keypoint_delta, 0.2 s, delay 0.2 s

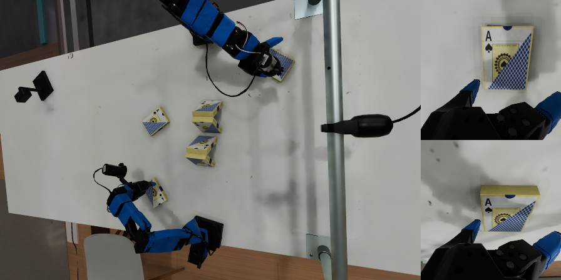R -66 615 153, 40 87 -28, 56 2 83, 85. L -457 604 -216, 7 100 -5, -82 3 -57, 84. Camera 645, -36 93 -7, 93 36 0

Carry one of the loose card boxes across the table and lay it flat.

R500518504500499497500500508 L500500500496500497503499503
